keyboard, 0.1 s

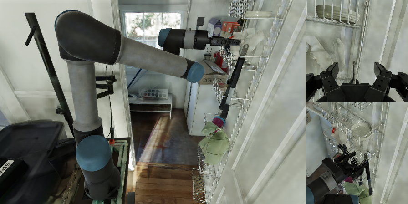R 322 117 619, 96 1 -27, -26 -15 -95, 69. Camera 659, 0 54 84, 100 0 0

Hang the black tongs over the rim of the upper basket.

> a5 r4 w1 z16
